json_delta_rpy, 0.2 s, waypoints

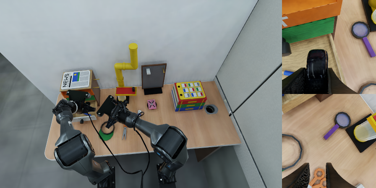R 287 93 128, 45 21 -87, 75 -62 24, 23. L 343 263 126, 49 -11 -87, -22 -98 1, 29. Camera -118 -34 916, 55 -2 -83, -7 -100 -2

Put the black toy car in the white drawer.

{"right": {"position": {"x": 0.3, "y": 0.2, "z": 0.3}}, "left": {"position": {"x": 2.9, "y": 0.6, "z": -11.4}, "rotation": {"roll": 0.0, "pitch": 0.1, "yaw": 0.1}, "grip": 0.23}}
